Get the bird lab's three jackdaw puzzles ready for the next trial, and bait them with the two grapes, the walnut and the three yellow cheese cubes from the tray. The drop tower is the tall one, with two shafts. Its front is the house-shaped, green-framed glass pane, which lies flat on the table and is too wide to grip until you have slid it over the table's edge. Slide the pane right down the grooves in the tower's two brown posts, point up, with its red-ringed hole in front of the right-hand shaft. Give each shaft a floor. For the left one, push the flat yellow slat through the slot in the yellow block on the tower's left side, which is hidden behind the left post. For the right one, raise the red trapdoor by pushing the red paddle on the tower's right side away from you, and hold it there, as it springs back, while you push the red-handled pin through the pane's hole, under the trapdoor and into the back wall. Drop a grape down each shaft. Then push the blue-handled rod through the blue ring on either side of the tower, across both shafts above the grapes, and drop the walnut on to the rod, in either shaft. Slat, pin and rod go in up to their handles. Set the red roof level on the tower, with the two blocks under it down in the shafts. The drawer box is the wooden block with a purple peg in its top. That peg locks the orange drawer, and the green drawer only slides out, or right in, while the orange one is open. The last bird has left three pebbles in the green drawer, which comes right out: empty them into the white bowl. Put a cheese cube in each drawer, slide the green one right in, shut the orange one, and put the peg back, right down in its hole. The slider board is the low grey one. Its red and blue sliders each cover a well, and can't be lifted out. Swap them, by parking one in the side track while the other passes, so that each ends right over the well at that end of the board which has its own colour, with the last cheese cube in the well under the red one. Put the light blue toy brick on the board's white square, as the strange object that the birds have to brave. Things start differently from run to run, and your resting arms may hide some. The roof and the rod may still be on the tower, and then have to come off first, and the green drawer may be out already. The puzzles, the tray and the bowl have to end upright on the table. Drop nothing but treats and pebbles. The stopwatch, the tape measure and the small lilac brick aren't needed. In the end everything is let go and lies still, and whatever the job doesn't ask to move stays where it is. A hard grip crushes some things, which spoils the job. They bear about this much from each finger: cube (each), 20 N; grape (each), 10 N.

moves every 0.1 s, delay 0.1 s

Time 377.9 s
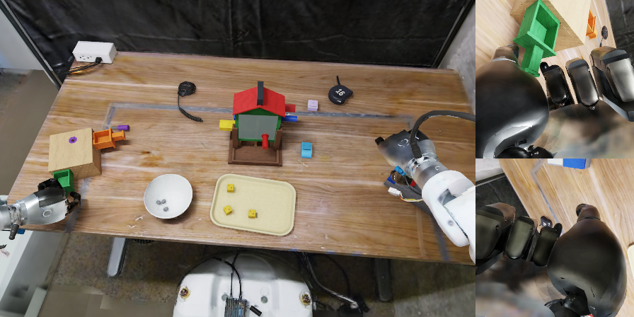C559 R590663347523593527511526404035e630618222 L377709346481563575596498527038e378617235

hold
L500485500
L500471500
L513469503499498497500
L524476503496495494500
L533488503494493492500
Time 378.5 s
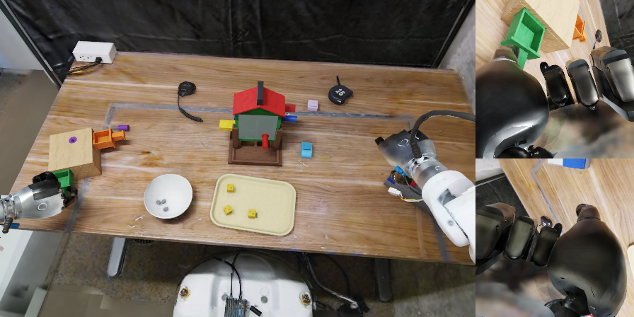C559 R590663347523593527511526404035e630618222 L379701347480566572595496530038e378614232

L535495505494492492500
L537500504494492492500
L537500504494492491500
L538500504494492491500
